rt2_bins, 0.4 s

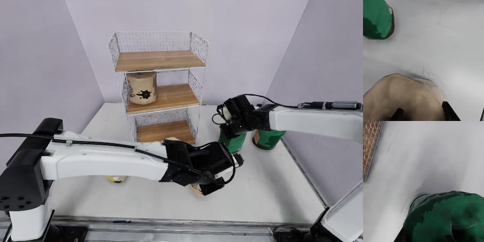R 383 -197 129, 60 8 -80, 40 -90 20, 34. L 166 -112 126, 37 -50 -78, -91 -35 -21, 40. Camera -87 6 590, 76 0 -66, 2 -100 2

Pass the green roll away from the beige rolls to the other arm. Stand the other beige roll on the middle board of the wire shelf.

0 128 129 128 127 128 127 172 128 128 128 129 128 128 162
